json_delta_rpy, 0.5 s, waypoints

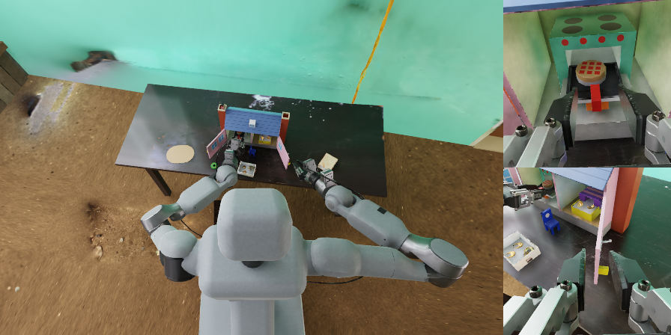R 455 -201 191, 78 38 -50, 44 -90 0, 23. L 679 66 65, 93 -15 -34, -16 -99 0, 35. Camera -142 7 1274, 47 -1 -88, 0 -100 1

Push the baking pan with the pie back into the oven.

{"right": {"position": {"x": 0.7, "y": 0.1, "z": 0.5}, "rotation": {"roll": -0.6, "pitch": -0.2, "yaw": 0.6}, "grip": 0.24}, "left": {"position": {"x": -0.1, "y": 1.5, "z": -1.6}, "rotation": {"roll": 0.2, "pitch": 0.2, "yaw": 0.2}, "grip": 0.10}}
